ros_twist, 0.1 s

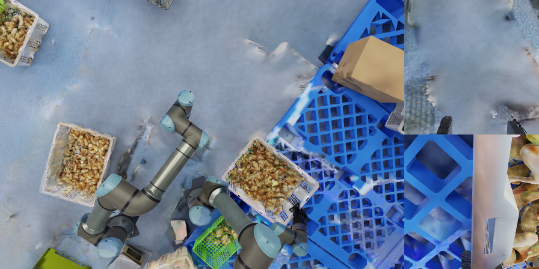R -238 -789 306, 24 -41 -88, 85 53 -2, 16. L 458 -298 345, -39 32 -87, 81 56 -15, 48. Camera 549 -442 1749, -13 3 -99, -34 -94 1

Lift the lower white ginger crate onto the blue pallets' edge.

right_twist: {linear: {x: -0.023, y: -0.011, z: 0.008}, angular: {x: 0.00, y: 0.00, z: 0.00}}
right_gripper: {position: 0.000}
left_twist: {linear: {x: 0.000, y: 0.000, z: 0.000}, angular: {x: 0.00, y: 0.00, z: 0.00}}
left_gripper: {position: 0.048}
